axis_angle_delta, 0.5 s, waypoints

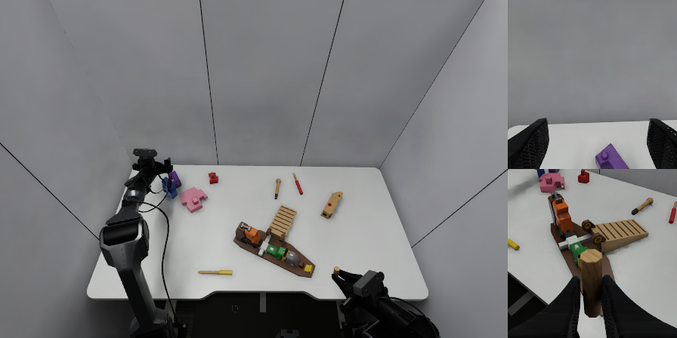R 133 -198 217, 71 55 -44, 61 -79 -1, 13. L 590 421 177, 90 0 -43, -1 -100 -4, 72. Camera -101 59 970, 63 -2 -77, 0 -100 2

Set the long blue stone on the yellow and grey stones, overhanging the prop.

right position: 0.0 0.0 0.0; rotation: -0.03 -0.90 0.44 0.1; gripper: 0.0
left position: 0.1 -1.8 -0.5; rotation: -0.26 0.16 0.95 25.6; gripper: 7.2
